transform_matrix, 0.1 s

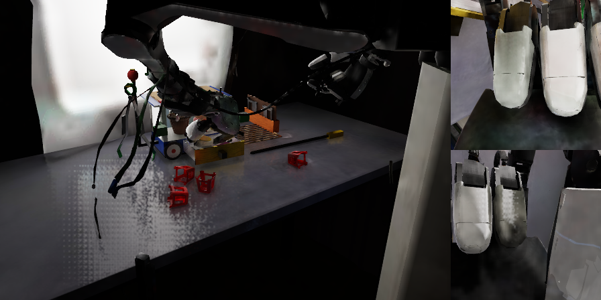R 369 -223 212, 97 26 -1, 1 -1 100, 27, tips 41 96 68, 43 43 73, 27 74 5, 41 73 -7, 56 69 -19. L 467 71 59, 24 12 -96, -21 -96 -17, 49, tips 33 -110 75, 36 -36 79, 19 -74 13, 33 -75 -3, 47 -74 -14. Camera -288 583 412, 73 -56 -38, -61 -79 0
right matrix: -0.256 0.012 0.967 0.369 0.967 -0.006 0.256 -0.223 0.009 1.000 -0.010 0.212; gripper: 0.027; thumb: 0.041 0.096 0.068; index: 0.043 0.043 0.073; middle: 0.027 0.074 0.005; ring: 0.041 0.073 -0.007; little: 0.056 0.069 -0.019
left matrix: 0.949 -0.207 0.236 0.467 -0.240 -0.963 0.122 0.071 0.202 -0.172 -0.964 0.059; gripper: 0.049; thumb: 0.033 -0.110 0.075; index: 0.036 -0.036 0.079; middle: 0.019 -0.074 0.013; ring: 0.033 -0.075 -0.003; little: 0.047 -0.074 -0.014

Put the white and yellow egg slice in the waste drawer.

right matrix: -0.258 0.012 0.966 0.369 0.966 -0.005 0.258 -0.223 0.008 1.000 -0.011 0.212; gripper: 0.023; thumb: 0.041 0.097 0.068
left matrix: 0.948 -0.207 0.244 0.468 -0.240 -0.964 0.114 0.069 0.211 -0.167 -0.963 0.061; gripper: 0.062; thumb: 0.032 -0.112 0.076; index: 0.036 -0.034 0.079
